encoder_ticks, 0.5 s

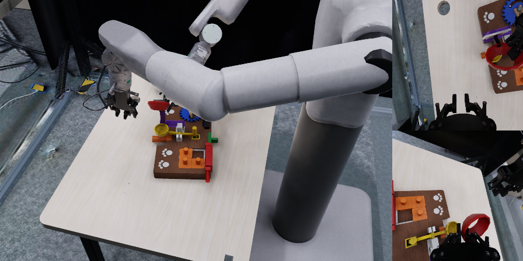R joints 73 32 -117 -83 40 -4 3, 465 10 156, 35 72 -59, 89 -6 45, 6. L joints -79 19 95 -53 -14 30 -60, 574 100 189, 18 -16 -97, -98 2 -18, 17. Camera 167 853 984, 17 -67 -72, -97 -24 0
2878,2408,713,1108,2506,2000,2080,6,1148,2264,3126,1440,1887,2391,1365,17

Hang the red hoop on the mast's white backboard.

2901,2407,700,1105,2484,2014,2106,0,1148,2264,3126,1440,1887,2391,1365,16
